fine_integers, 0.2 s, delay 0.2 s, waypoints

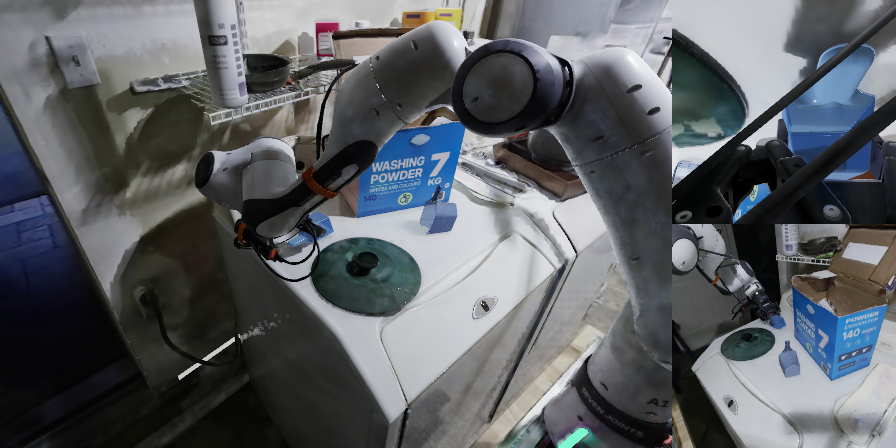R 641 124 23, 7 -71 -70, 99 11 -2, 54. Camera 13 527 558, 66 -49 -57, -60 -80 1
64126,12428,2350,16402,18445,-7044,5377

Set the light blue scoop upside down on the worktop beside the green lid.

64996,11595,2663,16332,17853,-7364,1387
